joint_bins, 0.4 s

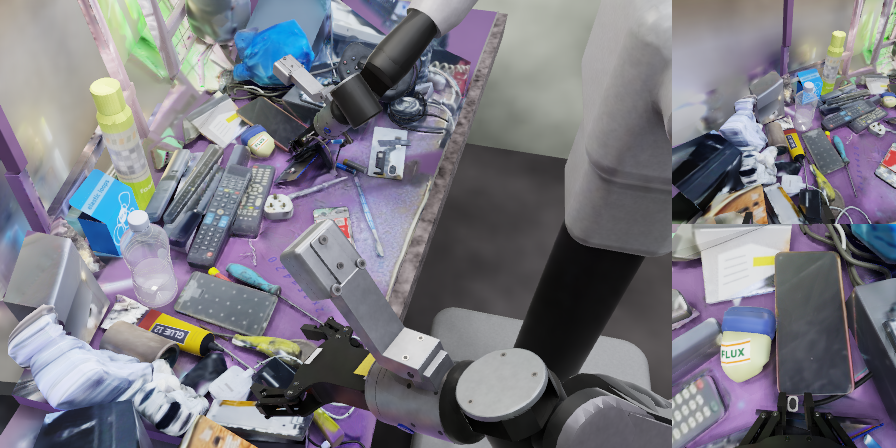R joints 69 26 -107 -75 131 -16 -66, 550 -189 15, 52 -32 -79, -53 -85 0, 16. L joints 28 41 -57 -120 -17 56 -68, 357 428 289, 74 -31 -59, -38 -92 1, 70. Camera 233 707 818, 17 -65 -74, -97 -25 -1

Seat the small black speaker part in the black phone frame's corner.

128 128 128 128 128 128 129 58 128 128 128 128 128 128 128 255
